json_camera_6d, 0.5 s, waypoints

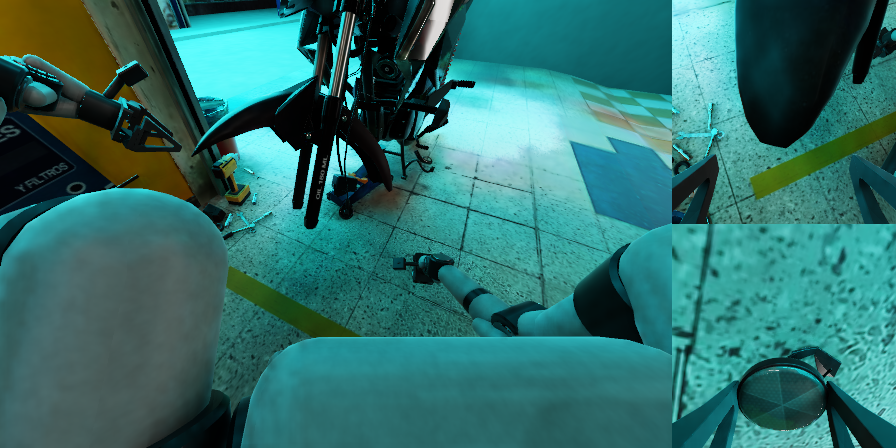R 317 193 874, 8 48 88, 15 -87 46, 55. L -367 -186 505, 58 19 79, 62 52 -58, 89. Base. Camera 819, 0 -69 -73
{"right": {"position": [0.317, 0.193, 0.874], "rotation": [-0.986, -0.098, 0.138, 0.152, -0.874, 0.461], "gripper": 0.055}, "left": {"position": [-0.367, -0.186, 0.505], "rotation": [0.527, -0.829, -0.185, 0.621, 0.525, -0.582], "gripper": 0.089}, "base": [0.000, 0.000, 0.000]}

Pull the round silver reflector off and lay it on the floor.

{"right": {"position": [0.295, 0.232, 0.866], "rotation": [-0.989, -0.101, 0.112, 0.141, -0.882, 0.450], "gripper": 0.014}, "left": {"position": [-0.367, -0.186, 0.505], "rotation": [0.522, -0.834, -0.182, 0.624, 0.518, -0.585], "gripper": 0.090}, "base": [0.000, 0.000, 0.000]}
